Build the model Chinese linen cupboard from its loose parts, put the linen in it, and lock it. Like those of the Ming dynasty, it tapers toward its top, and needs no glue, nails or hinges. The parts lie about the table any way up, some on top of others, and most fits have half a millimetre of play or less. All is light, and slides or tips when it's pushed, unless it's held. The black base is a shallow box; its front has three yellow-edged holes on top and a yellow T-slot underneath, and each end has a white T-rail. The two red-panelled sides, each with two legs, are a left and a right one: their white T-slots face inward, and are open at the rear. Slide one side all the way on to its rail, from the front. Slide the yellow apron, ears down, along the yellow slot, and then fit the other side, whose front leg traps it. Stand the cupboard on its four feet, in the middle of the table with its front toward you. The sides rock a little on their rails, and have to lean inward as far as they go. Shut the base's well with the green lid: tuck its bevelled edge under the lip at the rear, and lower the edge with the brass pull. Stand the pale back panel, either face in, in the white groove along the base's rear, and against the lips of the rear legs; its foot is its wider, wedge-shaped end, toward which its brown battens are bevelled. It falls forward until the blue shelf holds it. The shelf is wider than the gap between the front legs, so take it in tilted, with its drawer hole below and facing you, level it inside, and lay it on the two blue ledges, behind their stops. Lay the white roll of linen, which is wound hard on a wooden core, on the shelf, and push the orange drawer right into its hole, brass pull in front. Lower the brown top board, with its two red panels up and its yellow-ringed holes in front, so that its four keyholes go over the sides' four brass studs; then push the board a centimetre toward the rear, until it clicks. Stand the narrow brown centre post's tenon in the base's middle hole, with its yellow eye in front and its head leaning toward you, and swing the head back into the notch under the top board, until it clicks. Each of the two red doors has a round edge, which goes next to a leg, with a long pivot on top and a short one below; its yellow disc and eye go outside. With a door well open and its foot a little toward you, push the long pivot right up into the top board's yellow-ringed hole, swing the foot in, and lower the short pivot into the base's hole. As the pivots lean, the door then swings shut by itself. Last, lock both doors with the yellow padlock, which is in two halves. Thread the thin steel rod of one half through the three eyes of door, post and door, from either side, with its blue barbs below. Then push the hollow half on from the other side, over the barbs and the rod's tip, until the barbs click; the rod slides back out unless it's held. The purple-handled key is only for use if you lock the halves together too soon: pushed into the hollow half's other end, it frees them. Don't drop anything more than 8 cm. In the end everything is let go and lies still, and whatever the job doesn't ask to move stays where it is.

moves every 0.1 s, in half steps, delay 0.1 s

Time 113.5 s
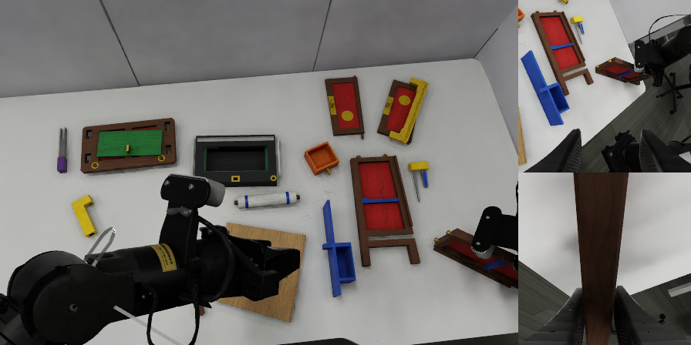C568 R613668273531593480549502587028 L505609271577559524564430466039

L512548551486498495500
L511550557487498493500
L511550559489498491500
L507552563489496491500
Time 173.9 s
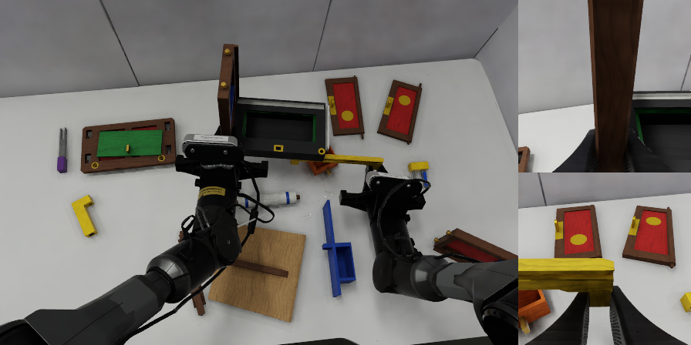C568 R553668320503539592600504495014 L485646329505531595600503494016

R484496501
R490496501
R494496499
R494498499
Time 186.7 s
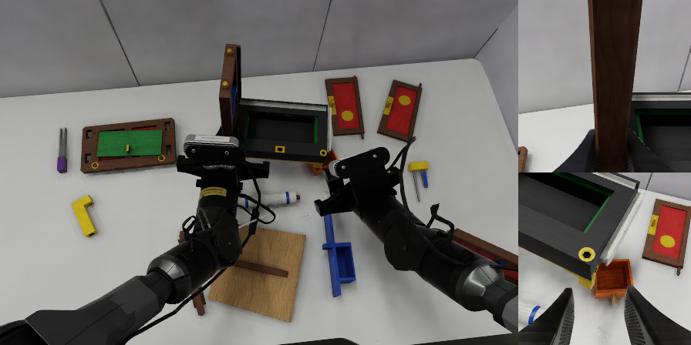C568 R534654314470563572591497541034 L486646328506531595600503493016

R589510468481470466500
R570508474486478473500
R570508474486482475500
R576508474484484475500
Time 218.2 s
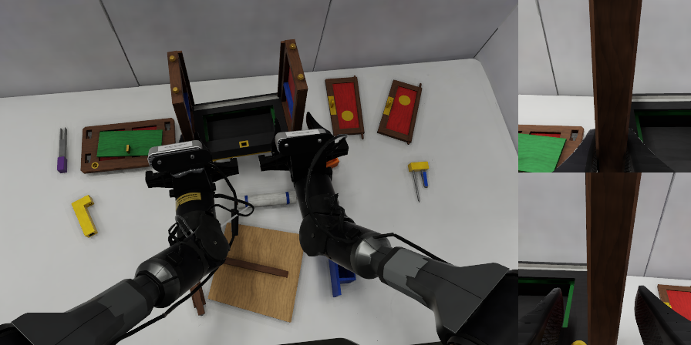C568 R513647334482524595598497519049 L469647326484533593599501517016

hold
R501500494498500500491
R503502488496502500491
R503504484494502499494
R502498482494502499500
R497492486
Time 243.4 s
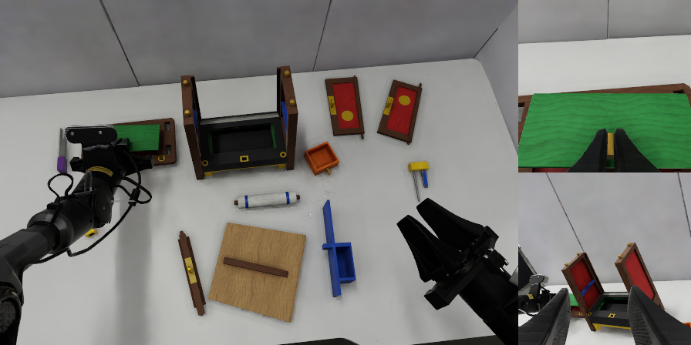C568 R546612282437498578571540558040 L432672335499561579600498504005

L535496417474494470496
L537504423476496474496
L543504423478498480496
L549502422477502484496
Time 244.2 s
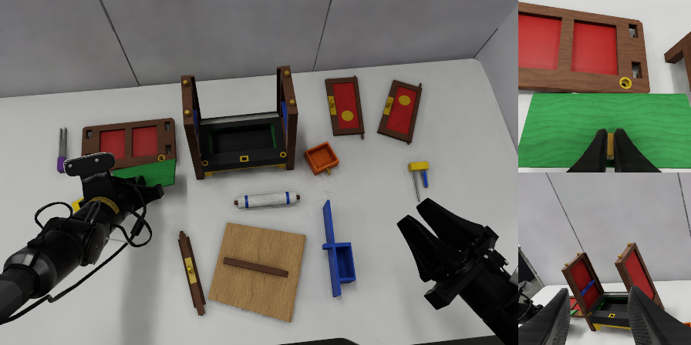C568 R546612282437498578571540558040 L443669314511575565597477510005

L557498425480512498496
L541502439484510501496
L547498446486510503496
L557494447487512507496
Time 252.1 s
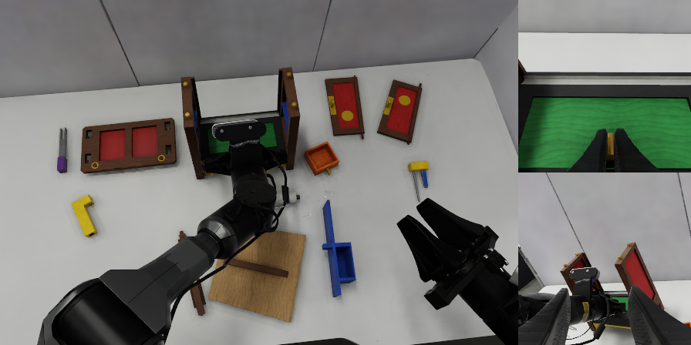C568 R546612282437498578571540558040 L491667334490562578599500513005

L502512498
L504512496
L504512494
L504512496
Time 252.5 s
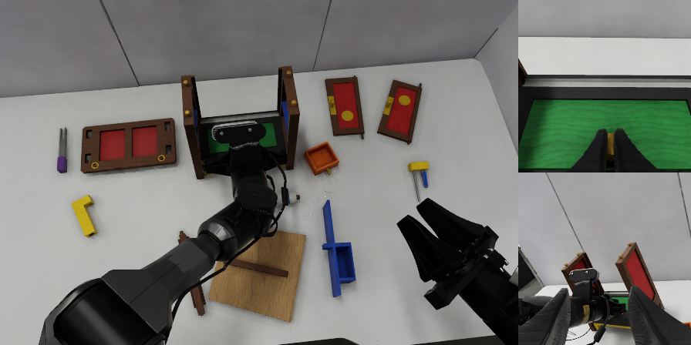C568 R546612282437498578571540558040 L491667335490560580599500513004

L504512494
L504512494
L502510496
L500510496
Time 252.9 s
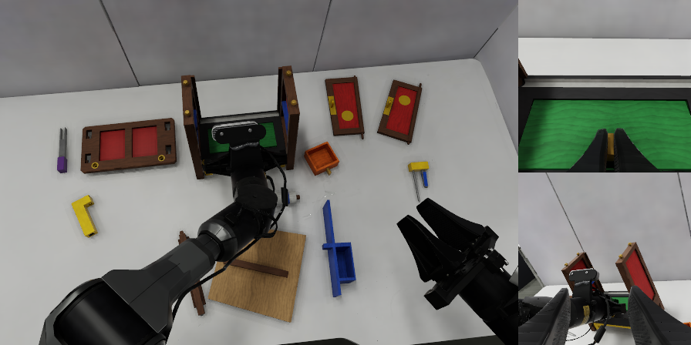C568 R546612282437498578571540558040 L491667335490559580599500512004

L500510496
L500508496
L500508496
L500508496
L500508496
L500508496
L498490502494500497497
L494474505488498495497
L492470505484498497497
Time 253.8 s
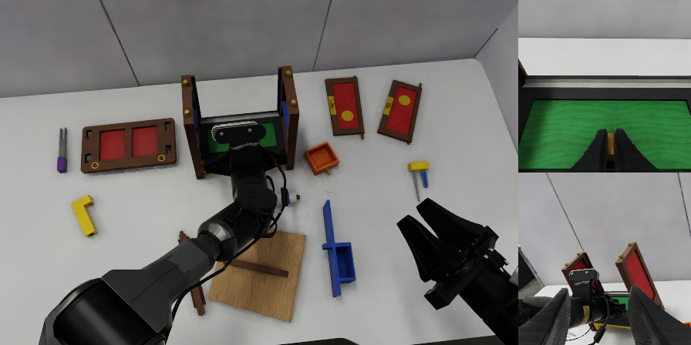C568 R546612282437498578571540558040 L491667335491560579599500512004

L488466503482496496497
L490468501480496496497
L492468499480498496497
L496468496488498495497
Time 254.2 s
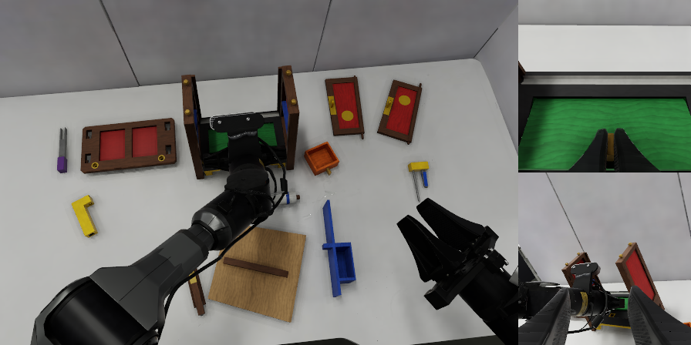C568 R546612282437498578571540558040 L491666335492568573599499511004

L499468492495498494497
L503468490501496492497
L505468492503496492497
L503470490503496490497
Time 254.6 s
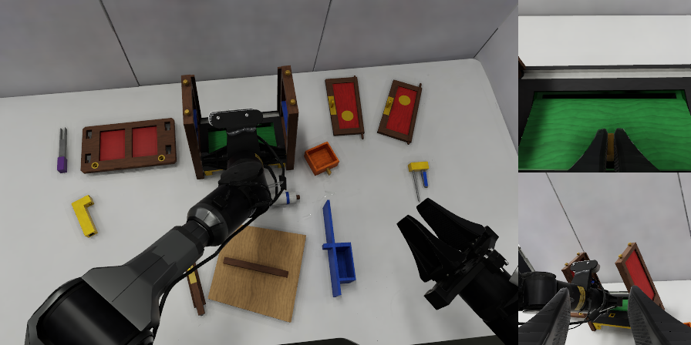C568 R546612282437498578571540558040 L491666333494573568600499510004

L503472488503496488497
L503472492505496488497
L504474496505496492497
L504474500504496494497
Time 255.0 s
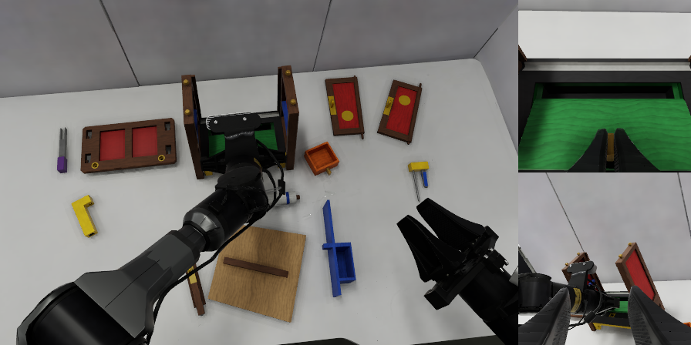C568 R546612282437498578571540558040 L491665331496573568599496510004

L504474502503496494497
L504474500503496494497
L504474502503496494497
L502474502504496494497
L502476502504496496497
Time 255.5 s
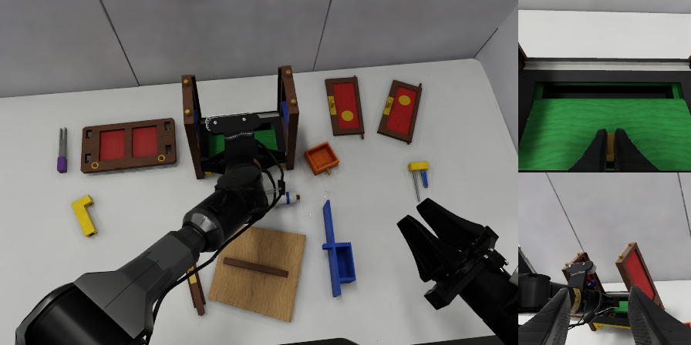C568 R546612282437498578571540558040 L491665331496573568599495511004

L502480502
L502484504
L495490508
L493494507
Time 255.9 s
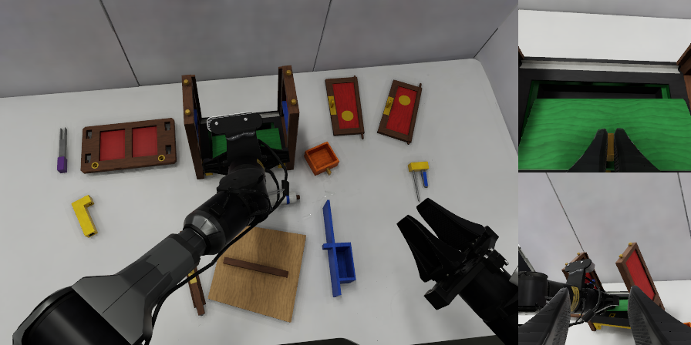C568 R546612282437498578571540558040 L493663330498572569599493511004

L492496505
L492498505
L492498505
L494500503
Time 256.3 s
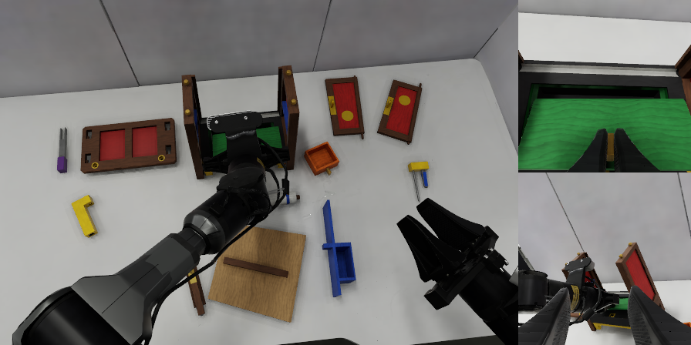C568 R546612282437498578571540558040 L493662331498572569599492511005

L496502502
hold
hold
hold
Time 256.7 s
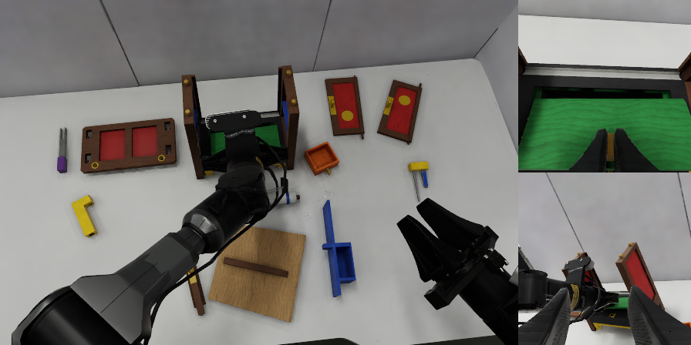C568 R546612282437498578571540558040 L492662331497572570599493512005

L498516500502500502496
L500528500
L500534498506500503496
L503540494506502503496
L498528498506500501496
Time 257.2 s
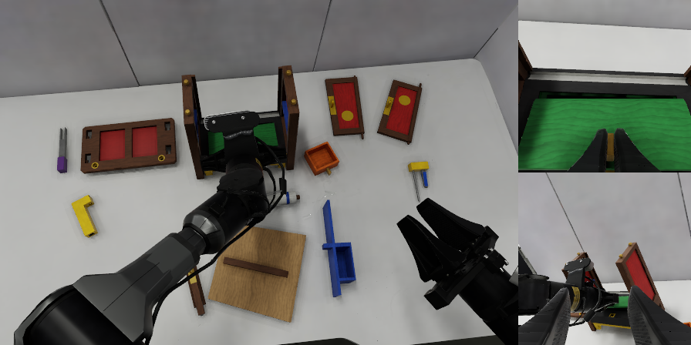C568 R546612282437498578571540558040 L491663332495570572599494513005

L498512500504502496496
L496510498
L494512496498504500496
L494512496
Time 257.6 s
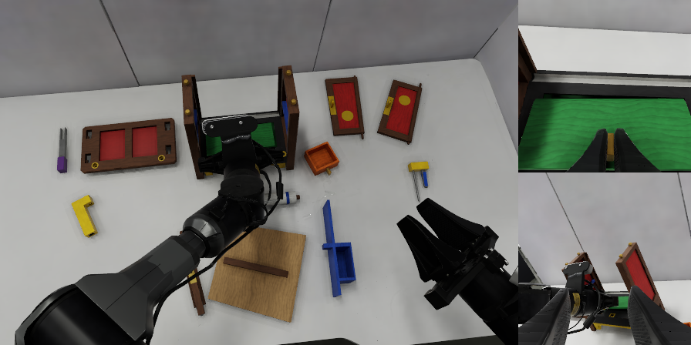C568 R546612282437498578571540558040 L490664333494566575599495512005

L493514493496502498496
L499520494494500503496
L505524492493500507496
L506526495493500507496
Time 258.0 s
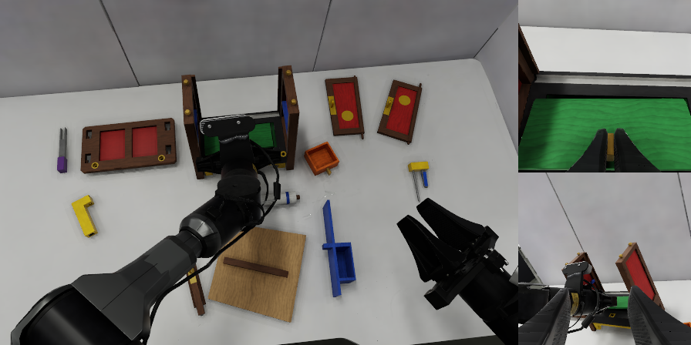C568 R546612282437498578571540558040 L489664333495566575599495512005

L506526495493500509496
L509526493493500509496
L512520495496500504496
L516514497500500500496
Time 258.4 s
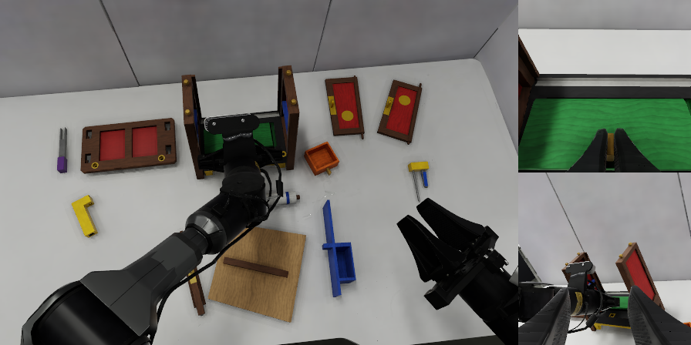C568 R546612282437498578571540558040 L489665334491567574599500512005

L514512497
L512514495
L510514495
L508514495
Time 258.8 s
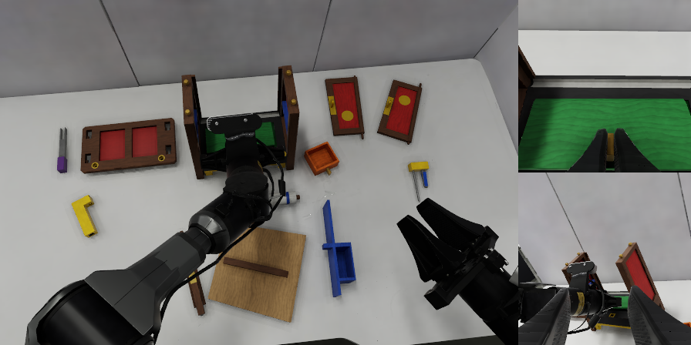C568 R546612282437498578571540558040 L490665334491566574599499512005

L509514493
L509514493
L507514493
L506512495
L504512494
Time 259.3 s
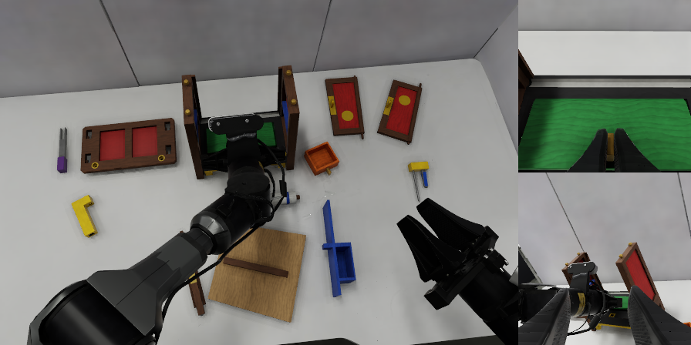C568 R546612282437498578571540558040 L490665334491566575599500512005

L504510494
L504510496
L504510496
L502510496
L502508496
L500508496
L500508496
L500508496
L500506498
L500506498
L500506498
L500506498
L500506498
L500506498
L500504498
L500504498
L502498498498502496496
L502490498497504492496
L506480495501504490497
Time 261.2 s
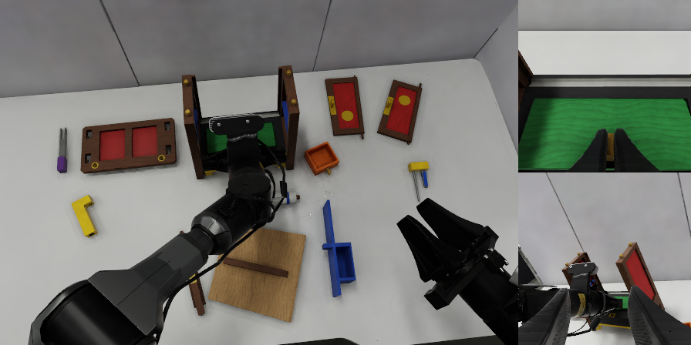C568 R546612282437498578571540558040 L490665334491566575599501511004

L511470493503502486497
L509472491505500486497
L507476491505498488497
L504478494505498490497
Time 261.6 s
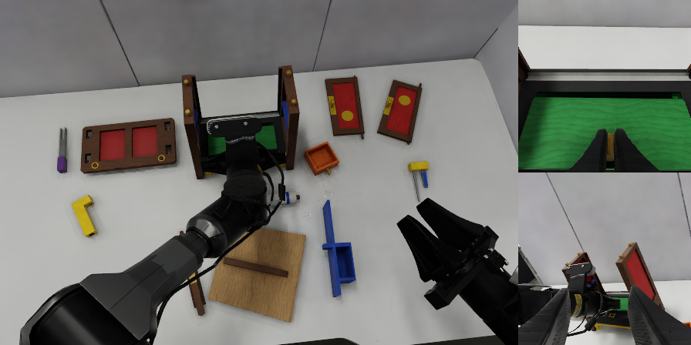C568 R546612282437498578571540558040 L491666332495567574599496511004

L501466506508500495496
L499464510508500497496
L501464510506500497496
L501466508506500497496
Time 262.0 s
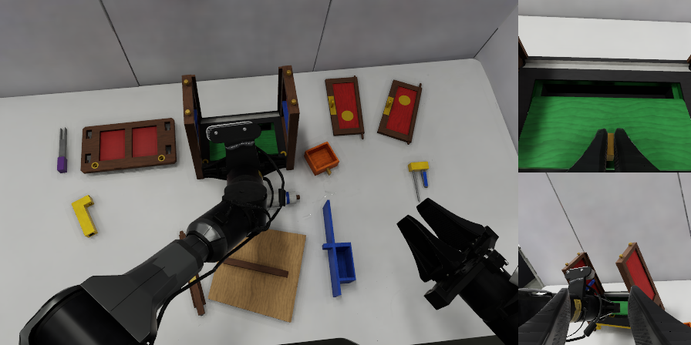C568 R546612282437498578571540558040 L491666331496568574599495511005

L501464508506500497496
L499466508506500497496
L499470508506500499496
L499474510
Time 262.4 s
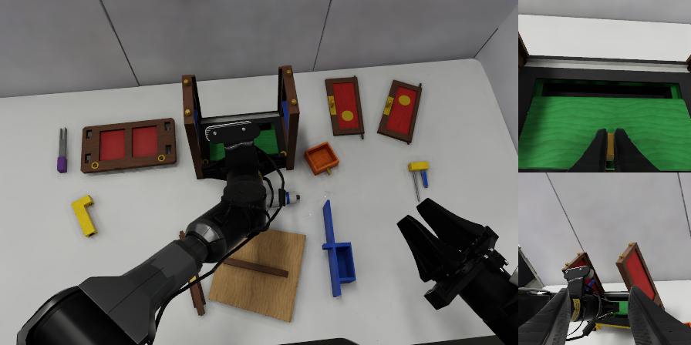C568 R546612282437498578571540558040 L491666330496568574599493512005

L499478510
L499484508
L497490508
L497494506
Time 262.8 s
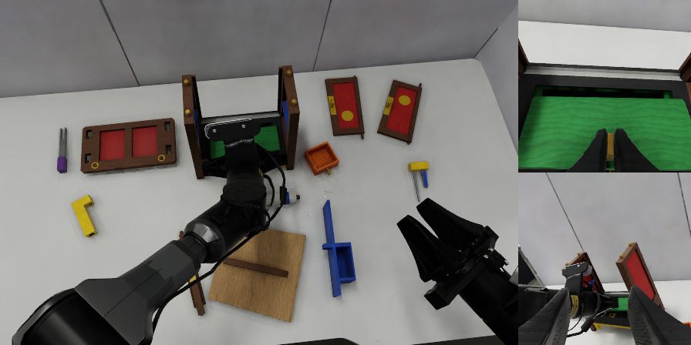C568 R546612282437498578571540558040 L492663331497566575599491511005

L498496504
L498500502
L496502502
hold
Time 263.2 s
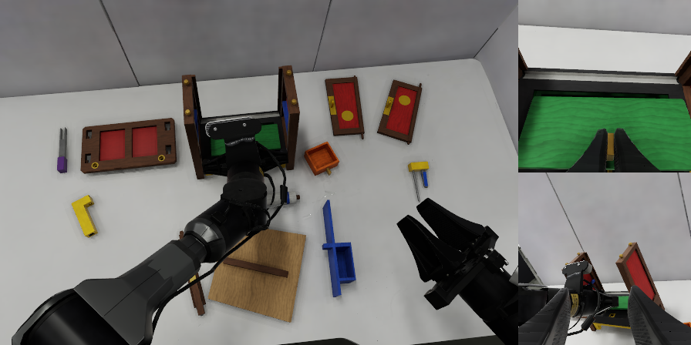C568 R546612282437498578571540558040 L492662331497566575599492511005

L496502500
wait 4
L494514503498498498496
L489524507494496497496
L492528505494496497496
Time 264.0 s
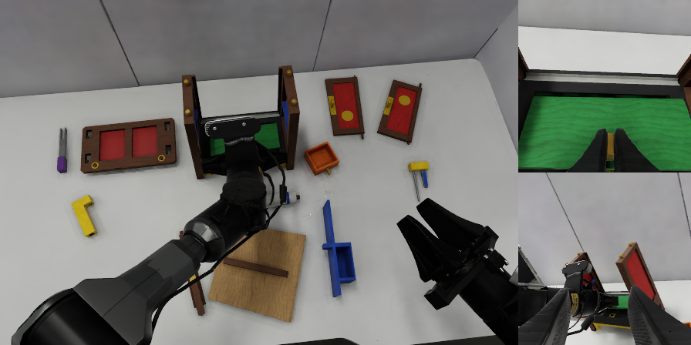C568 R546612282437498578571540558040 L492662332497566575599492511005

L498532502492496495496
L498522500494498496496
L498510498
L494510496
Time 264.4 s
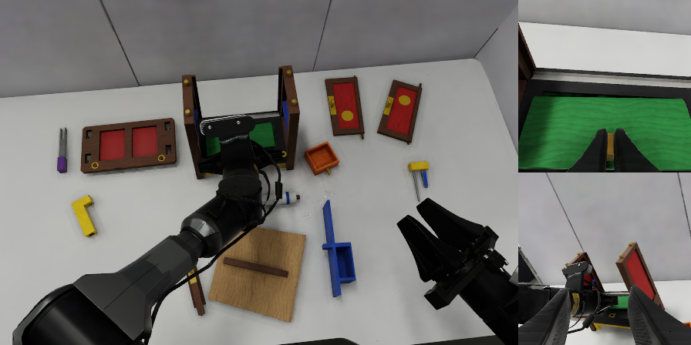C568 R546612282437498578571540558040 L490664333496567574599492513005

L494510496
L492512495494500497496
L490512495
L497518494494500505496
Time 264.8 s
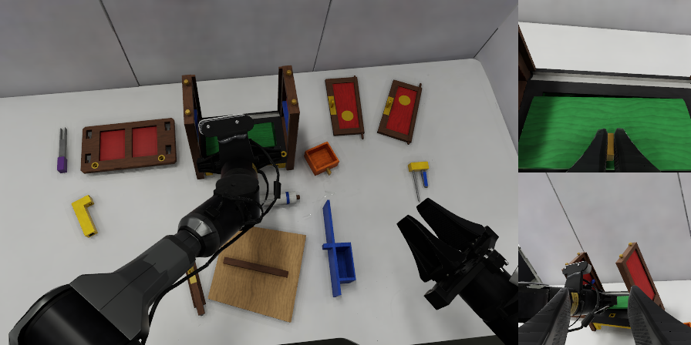C568 R546612282437498578571540558040 L490664333497567574599491512005

L501524492493500509496
L503526494493498509496
L504526496493498509496
L504526494493498509497
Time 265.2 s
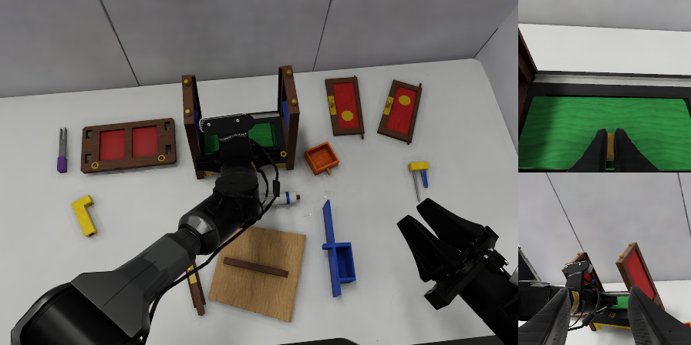C568 R546612282437498578571540558040 L489664333496568574599494511004

L510520497496498504496
L514514499498500500497
L512512497
L510514495
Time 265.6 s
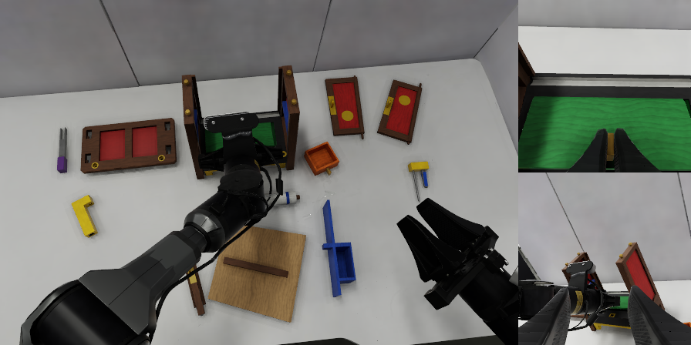C568 R546612282437498578571540558040 L490665334494568573599497511004

L510514495
L510514495
L511514493
L509512493
L507512493
L504512494
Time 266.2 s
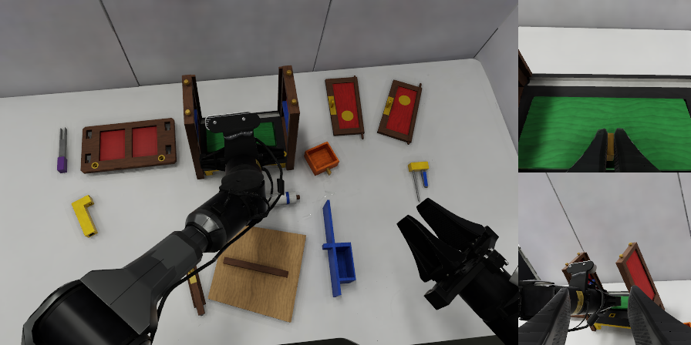C568 R546612282437498578571540558040 L490665334494567574599497511004

L504512496
L502510496
L502510496
L500508496
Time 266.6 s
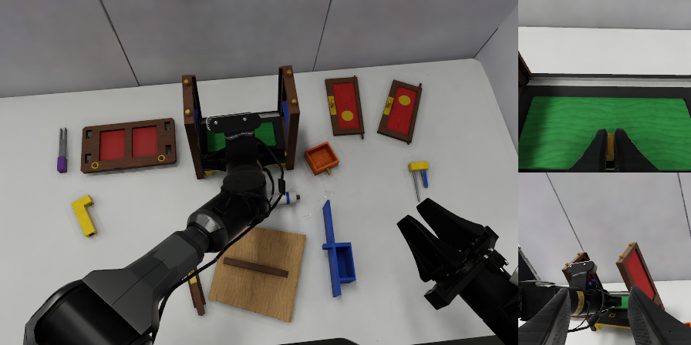C568 R546612282437498578571540558040 L490665334493567574599497511004

L500508496
L500508496
L500508496
L500508496
L500506496
L500506496
L500506496
L500506498
L500506498
L500506498
L500506498
L500504498
L500504498
L504496498500500498497
L506486497499500494497
L504480494501500492497
L505472492503500490497
L505476490505500488497
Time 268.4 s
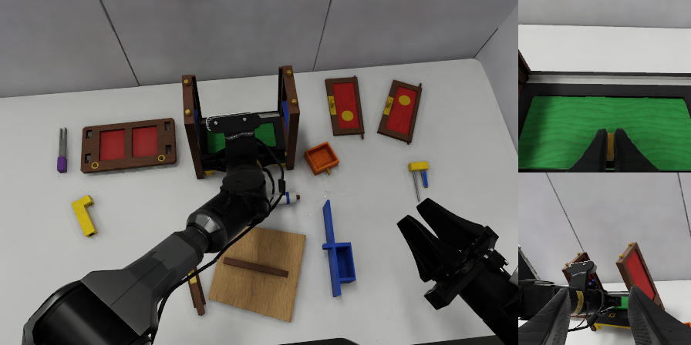C568 R546612282437498578571540558040 L491665333494568573599496511004

L505478492505500488497
L504478496505500492497
L504480500504502494497
L502480504
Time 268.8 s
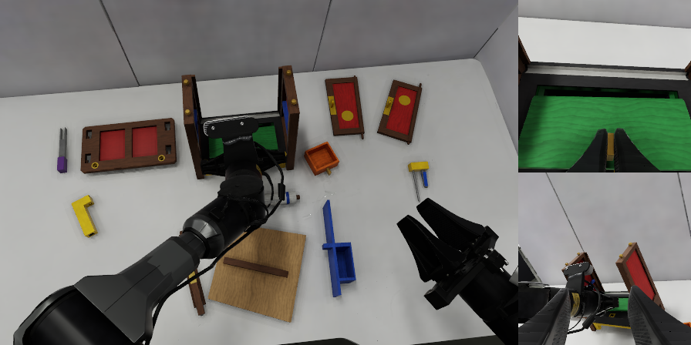C568 R546612282437498578571540558040 L491665331497569572599492513005

L499470512508502501496
L499470512508502501496
L499470512508502501496
L499472512506504501496
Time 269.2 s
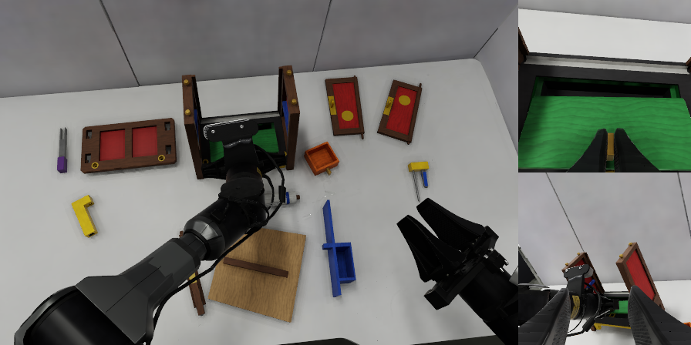C568 R546612282437498578571540558040 L492666330497569572599491513005

L499474510506504501497
L499474510506502501496
L495478510
L495482508
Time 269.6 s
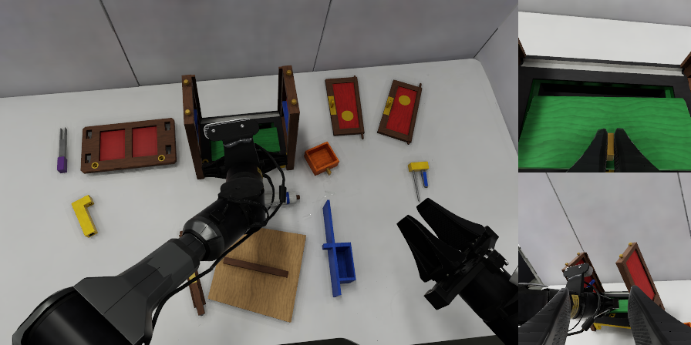C568 R546612282437498578571540558040 L492665330498569573599490512005

L495488508
L496492506
L497494506
L498496504
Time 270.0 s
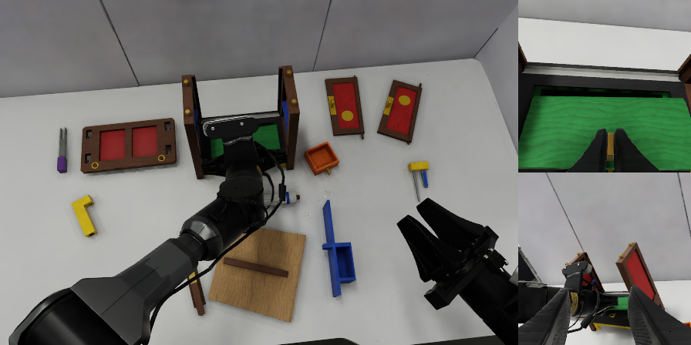C568 R546612282437498578571540558040 L492663331498568573599490512004

hold
hold
hold
L496510504
L493522507498500502497
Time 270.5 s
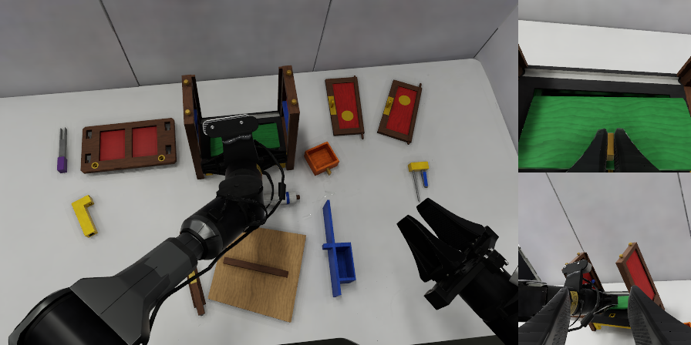C568 R546612282437498578571540558040 L492663332498567574599490512004

L496528506496498500496
L498532502494498499497
L496524496
L493514493496502500497
